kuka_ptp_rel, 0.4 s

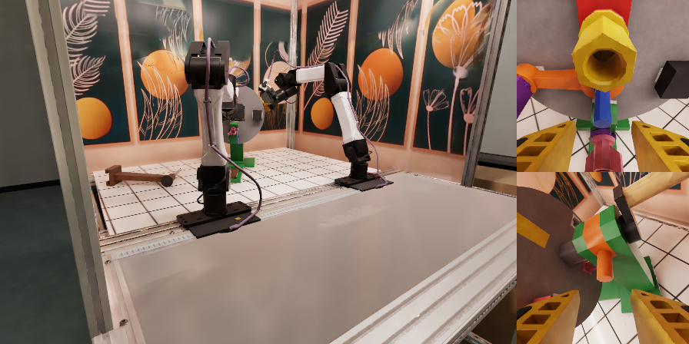R joints 2 116 113 -53 -59 -17, 470 -154 275, 28 86 -43, 71 -48 -51, 44. L joints -36 79 49 13 -1 -1, 360 48 245, 79 -55 -29, -57 -82 0, 47. Camera -667 608 328, 80 -54 -26, -55 -83 0

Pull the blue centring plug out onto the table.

R: PTP_REL {A1 -0.13, A2 -0.30, A3 -0.21, A4 0.16, A5 -0.04, A6 -0.30}
R: GRIP(43.9)
L: PTP_REL {A1 -0.15, A2 2.78, A3 1.79, A4 0.86, A5 -0.40, A6 -0.28}
L: GRIP(47.9)
